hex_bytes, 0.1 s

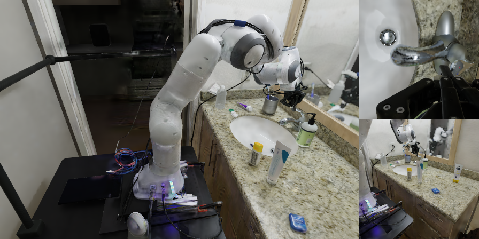R 620 484 914, 38 92 5, 92 -38 12, 0. Camera 625, 0 52 86, 100 0 0

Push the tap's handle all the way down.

803834798800800800FFF
